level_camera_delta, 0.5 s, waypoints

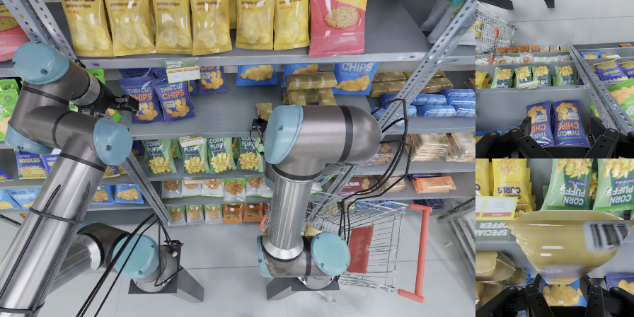R 128 828 722, -3 48 87, -100 0 -4, 58. L -343 569 521, 1 89 45, -100 1 1, 88. Camera 877, 1 85 53, 100 -1 0

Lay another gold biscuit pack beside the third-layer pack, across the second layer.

R500504500500500500499
